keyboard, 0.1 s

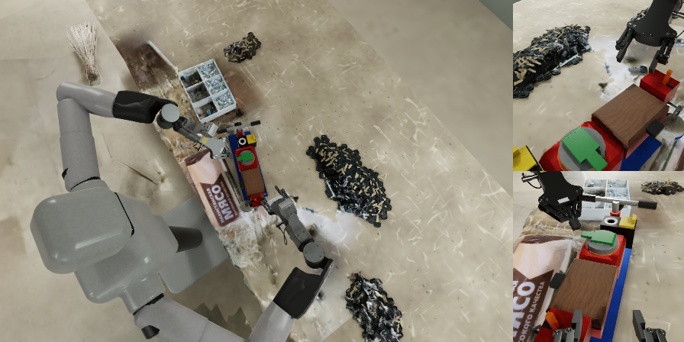R 59 891 141, -47 41 78, 86 2 50, 51. L -89 910 289, 74 58 -34, -42 0 -91, 0. Camera 1046, 1 97 24, 100 -1 0

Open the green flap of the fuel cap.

L> f1
